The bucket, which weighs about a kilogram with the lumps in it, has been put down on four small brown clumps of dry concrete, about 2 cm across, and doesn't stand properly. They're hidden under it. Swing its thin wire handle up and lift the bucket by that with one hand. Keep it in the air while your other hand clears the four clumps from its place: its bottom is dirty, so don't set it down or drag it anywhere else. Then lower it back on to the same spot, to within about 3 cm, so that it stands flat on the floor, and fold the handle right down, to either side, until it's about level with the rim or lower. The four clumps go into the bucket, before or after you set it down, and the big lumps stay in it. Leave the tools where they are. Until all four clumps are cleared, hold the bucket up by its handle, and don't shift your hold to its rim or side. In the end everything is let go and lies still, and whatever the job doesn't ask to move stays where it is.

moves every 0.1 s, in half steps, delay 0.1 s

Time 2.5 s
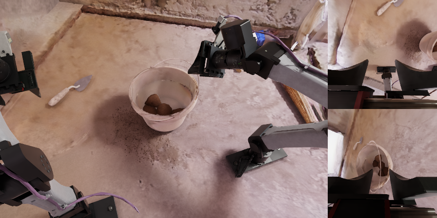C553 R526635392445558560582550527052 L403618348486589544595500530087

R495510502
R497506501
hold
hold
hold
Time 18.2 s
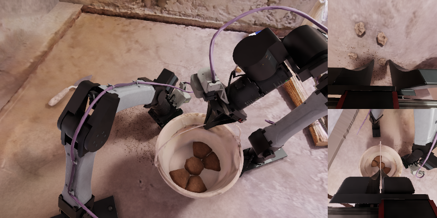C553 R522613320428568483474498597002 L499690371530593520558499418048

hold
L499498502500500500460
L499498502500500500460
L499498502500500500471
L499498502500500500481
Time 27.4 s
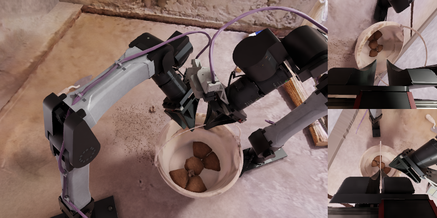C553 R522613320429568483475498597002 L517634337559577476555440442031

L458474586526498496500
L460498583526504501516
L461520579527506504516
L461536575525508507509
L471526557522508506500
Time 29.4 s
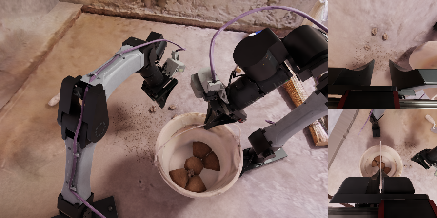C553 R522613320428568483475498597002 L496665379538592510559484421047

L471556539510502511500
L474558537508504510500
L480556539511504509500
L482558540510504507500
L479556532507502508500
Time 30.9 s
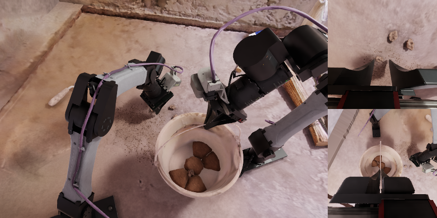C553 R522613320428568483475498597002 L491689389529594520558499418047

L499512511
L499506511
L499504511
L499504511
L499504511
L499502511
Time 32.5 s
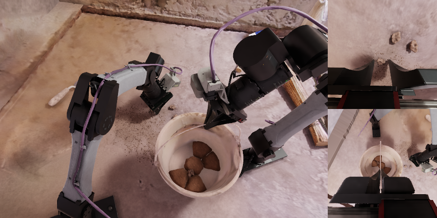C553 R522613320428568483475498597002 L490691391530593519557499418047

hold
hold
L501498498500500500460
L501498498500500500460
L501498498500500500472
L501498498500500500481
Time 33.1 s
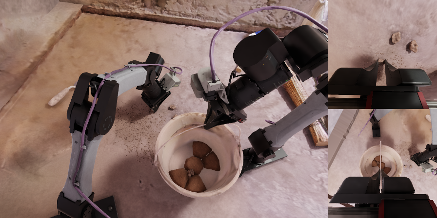C553 R522613320428568483475498597002 L490691391530593519557499418020

L501500498500500500481
L501500498500500500481
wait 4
L502468496
L503436493498498499490
L514396480493498490490
L529364471494498480490
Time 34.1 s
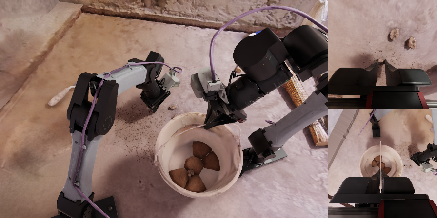C553 R522613320428568483475498597002 L490688388528595515557496418020

L540342461492498470490
L547328455492498465490
L553332447490498465490
L555342437488498464490
L561354425486500467490
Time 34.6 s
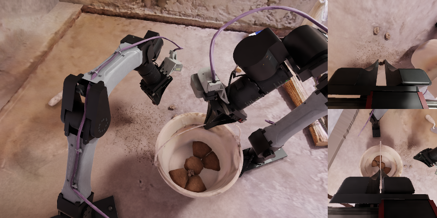C553 R522613320428568483475498597002 L494663380541591504557478421020

L564360413486500469490
L567368401486498469490
L566374394485498471490
L558392397485496475490
L551410407486496478490
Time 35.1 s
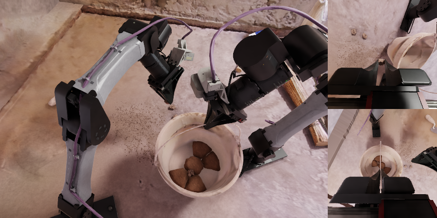C553 R522613320428568483475498597002 L506642363554584494552460425020

L544426410486496483490
L527446431486496487490
L527474427481496489490
L529496419476496489490
L534506408472496489490
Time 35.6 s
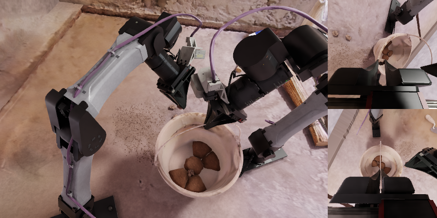C553 R522613320428568483475498597002 L515633351562577489549450429020

L535516410478500494490
L533526418489504499490
L532538426496506505490
L525548430503510508490
L519554438509512509490
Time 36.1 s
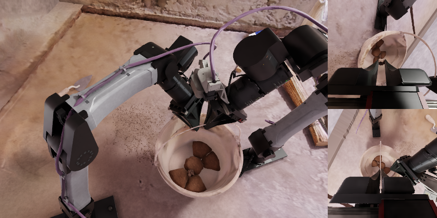C553 R522613320428568483475498597002 L524641336563575480545443431020

L509542451512510508490
L499542458516514503490
L495546463520518500490
L488548464521524497490
L484548468522528495490
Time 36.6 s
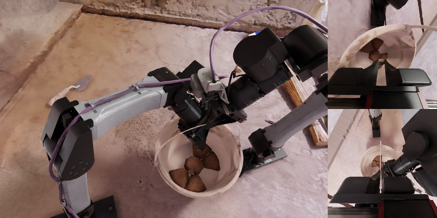C553 R522613320428568483475498597002 L528653327560577478538449423020

L483530479518520495490
L482522483518520495490
L483518484517520492490
L483520484517520492490
L485514484512516492490
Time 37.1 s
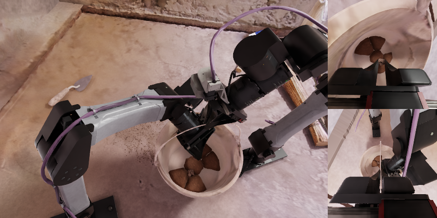C553 R522613320428568483475498597002 L527661324560577478526455415020

L487508485510516493490
L487506485510514493490
L487506485509516491490
L486506483509516491490
L488506483509516491490
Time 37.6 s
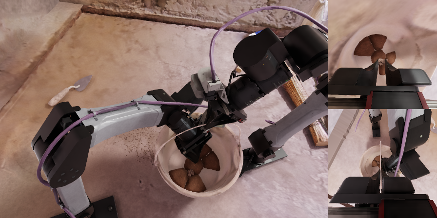C553 R522613320428568483475498597002 L525665323560576477518459411020

L489502486506512492490
L490498489505510494490
L492494490503506495490
L492490490503504495490
L492490490
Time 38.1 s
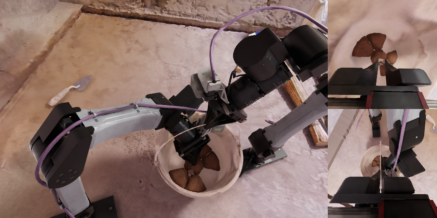C553 R522613320428568483475498597002 L524667322561575476513460409020

L493490492
L493490492
L494492493
L495496496
hold
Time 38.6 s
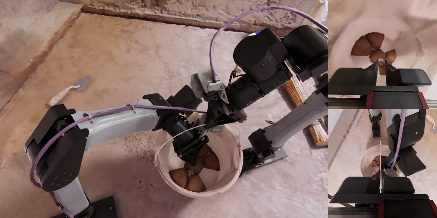C553 R522613320428568483475498597002 L524666321562574476511461409020

hold
hold
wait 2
L500500500499500502514
L500500500499500502513
L502500501502500501511
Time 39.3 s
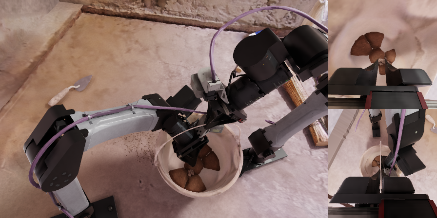C553 R522613320428568483475498597002 L523666321562574475511461409026

hold
hold
hold
L503488503497494505500
L506476507494486508500
L513460515491478509500
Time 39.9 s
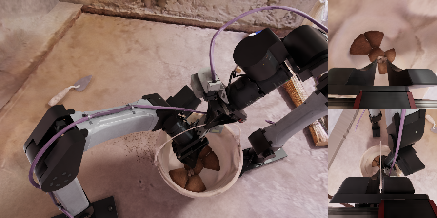C553 R522613320428568483475498597002 L523665320561575475512460409032

L518450519490472508500
L514450522487468509500
L512452526485466513500
L510450531483466512500
L510450535483466512500
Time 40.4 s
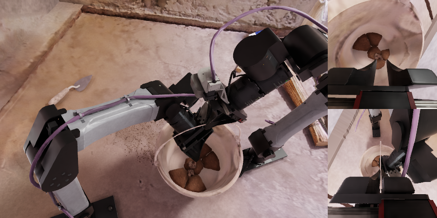C553 R522613320428568483475498597002 L524654322560577478527455415032

L502448549482464511500
L497442558480462511500
L488432574480464506500
L483426580481466502500
L475428592485474495500
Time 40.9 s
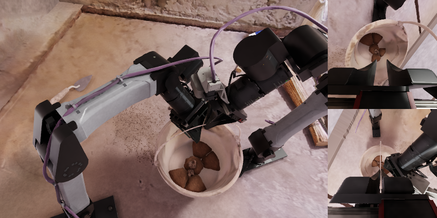C553 R522613320428568483475498597002 L521639331560578482546448428032

L470430599488482488500
L478466600499490488500
L488500598510498492500
L495522579512502499500
L493544572513504506516
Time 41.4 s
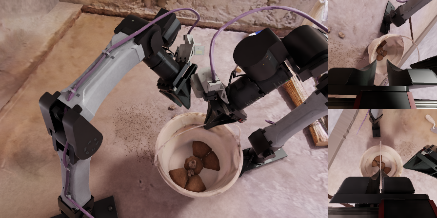C553 R522613320428568483475498597002 L515628349565575489552445434032

L492558575515502511516
L489568581517502515509
L491554567515500511500
L490558566516500514500
L490564570517500516500
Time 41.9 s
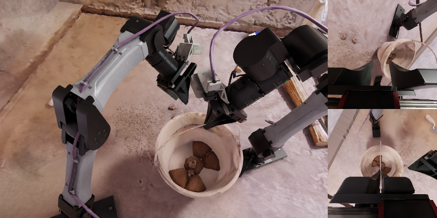C553 R522613320428568483475498597002 L514635360562578495552454429047

L486580579515500520500
L486568564510500518500
L487568562511500518500
L490568566517500516500
L491580573518500519500
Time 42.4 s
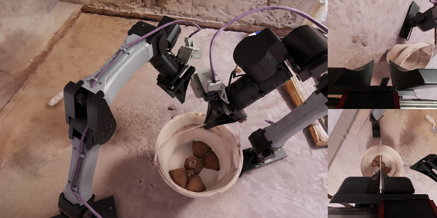C553 R522613320428568483475498597002 L513646370555583500555464424047

L487570551510498518500
L485584546505498522500
L486592551510498522500
L485608557510498527500
L483594536503498523500
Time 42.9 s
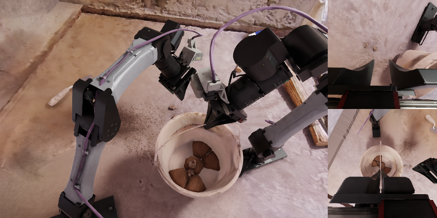C553 R522613320428568483475498597002 L513655380549586510556477420047

L483596536504500524500
L485598542507500523500
L485608548510500527500
L482596529502498525500
L481600527500498524500
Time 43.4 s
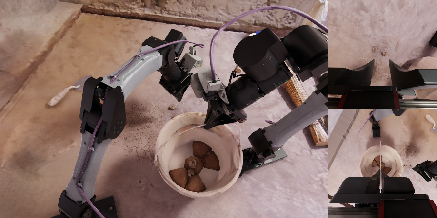C553 R522613320428568483475498597002 L512667388541590517557489419047

L486594526502500519500
L488594525504500520500
L487592518500500520500
L489576510497498516500
L493570506497500512500
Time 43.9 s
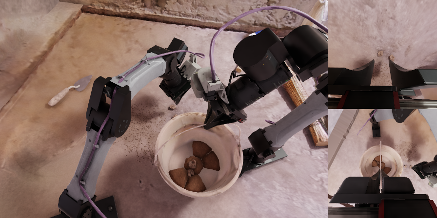C553 R522613320428568483475498597002 L510678393534592521558497419047

L497562503498500508500
L496564498496500509500
L494564493493498510500
L495562496494498508500
L496564494494500508500
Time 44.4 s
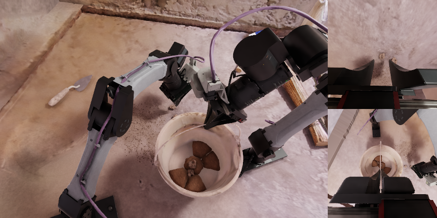C553 R522613320428568483475498597002 L510682395533592522558499418047

L496566494493500510500
L496564494493498510500
L496558494494498508500
L497550492494500508500
L495546491494500508500
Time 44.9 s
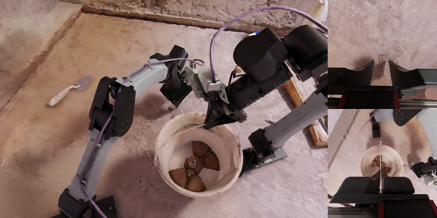C553 R522613320428568483475498597002 L511685395533592522558499418047

L495544491494498508500
L495544491494498508500
L495544491494500508500
L497540492495500506500
L495526496
L498508499
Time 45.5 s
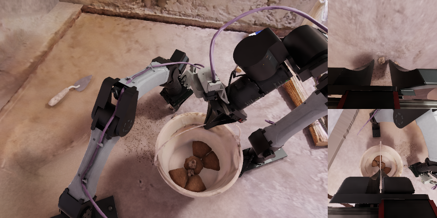C553 R522613320428568483475498597002 L510691394530593520558499418047

hold
hold
hold
hold
L502498501500498500460
L500498500500498500460
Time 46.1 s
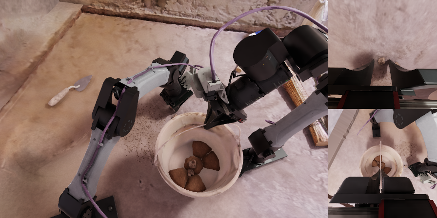C553 R522613320428568483475498597002 L510691394529594520558499418038

L502498501500500500471
L499498502500498500482
L499498502500498500482
L499498502498500499482
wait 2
L501496503
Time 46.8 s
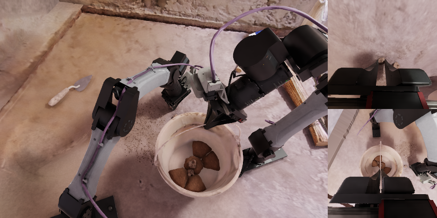C553 R522613320428568483475498597002 L510691393529594520558499418019

L501496503
L503496503
L504498502
hold
hold
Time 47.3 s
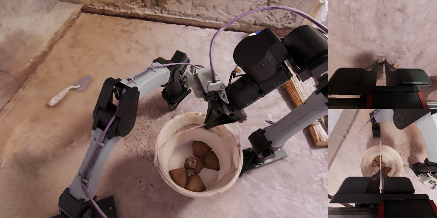C553 R522613320428568483475498597002 L510691394529594520558499418019

hold
L501470498
L500440496499500497490
L505404480497498488490
L508378464495498478490
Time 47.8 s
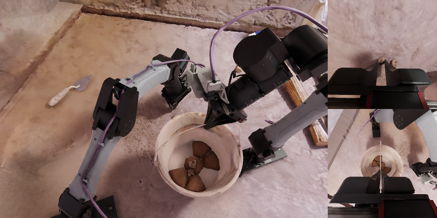C553 R522613320428568483475498597002 L510688392528595516557497418019

L511352448494498471490
L514362469502498472490
L511354466501496470490
L506358452494494469490
L506348439491494467490
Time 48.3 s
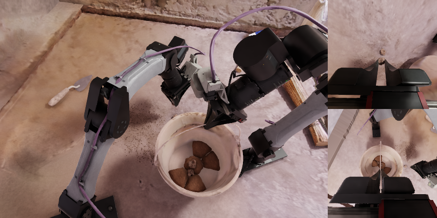C553 R522613320428568483475498597002 L511671383538592508557483419019

L511334433494494466490
L511366452500496471490
L512372446499496473490
L512382422491498476490
L515376401488498477490
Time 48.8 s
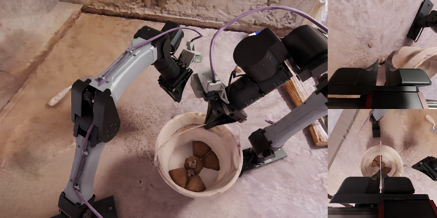C553 R522613320428568483475498597002 L512651372550587501557468424019

L521378402490498478490
L524390401491500481490
L524408405490500482490
L513434433492498488490
L515458430487498490490
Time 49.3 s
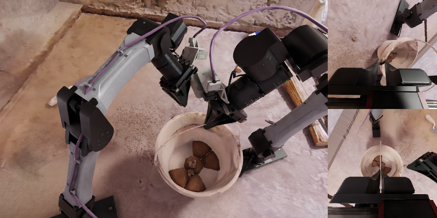C553 R522613320428568483475498597002 L516636356557582493555456429019

L518478418480498491490
L523488407476498491490
L526504411480502491490
L524520419486502492490
L522530424490504493490
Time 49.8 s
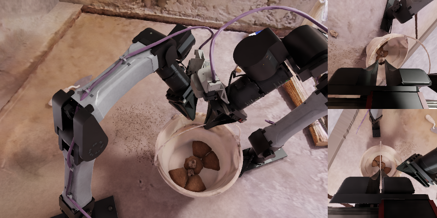C553 R522613320428568483475498597002 L521638343559579484553446435019

L516534422496510494490
L514534421503514495490
L508524431505514494490
L501524435510518493490
L497530439512522492490
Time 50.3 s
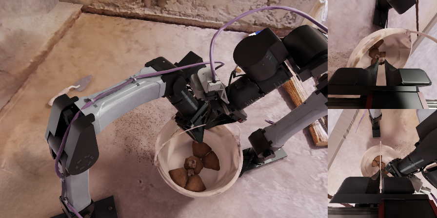C553 R522613320428568483475498597002 L526649330560577477547444432019

L490534440515528491490
L485534447517532492490
L478532457518534490490
L475528462518536490490
L480512471514528489490
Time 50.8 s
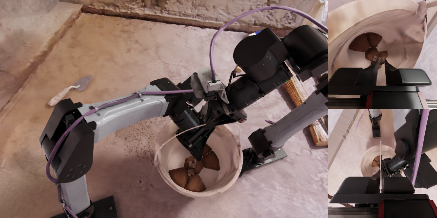C553 R522613320428568483475498597002 L526659321556578472534447423019

L483508475512528488490
L482504476512526488490
L480506476509526489490
L485500480509522489490
L487498481509520489490
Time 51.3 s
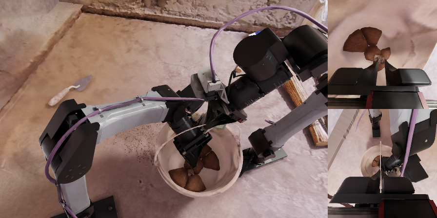C553 R522613320428568483475498597002 L523664319554578467522449417019

L485500480507518490490
L483502479507520490490
L484500482507520490490
L486502483507520490490
L486500483506516492490
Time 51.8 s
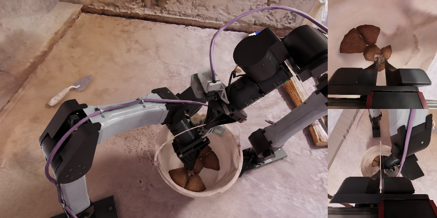C553 R522613320428568483475498597002 L521666317552577464513450414019

L487498485504512495490
L489496486503508495490
L489494486503506495490
L490494484502506496490
L491494487502504496490
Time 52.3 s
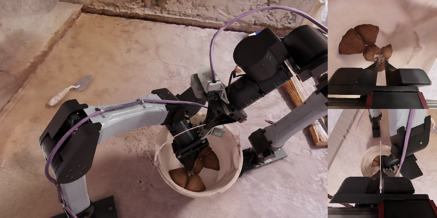C553 R522613320428568483475498597002 L521667317552577463509451413019

L494490489503504495490
L497490492
L500492496
hold
hold
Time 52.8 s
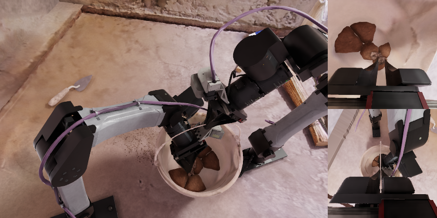C553 R522613320428568483475498597002 L519666315553576462507452413019

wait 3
L500500500500500500514
L500500500500500500513
L500500500500500500511
hold
hold
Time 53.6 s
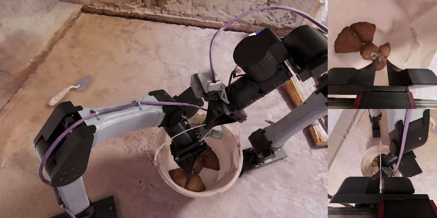C553 R522613320428568483475498597002 L519666315553576462507452413031

hold
L507490503497492501500
L515480505495484502500
L522466510492474503500
L526454516490468502500
L530440527491464500500
L530434531493462501500
